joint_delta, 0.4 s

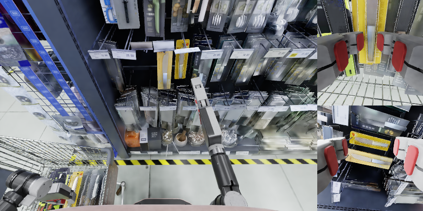R joints -114 104 -148 93 -114 -50 -19, 544 -152 995, 100 6 -5, -3 -24 -97, 106. L joints -70 -79 103 -94 -4 74 -22, 202 518 498, -2 5 -100, 8 -100 -6, 35. Torso joints 46. Base. Camera 80 1 1461, 64 2 -77, 1 -100 -2

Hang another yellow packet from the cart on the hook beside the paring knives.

L499499501505501496500506
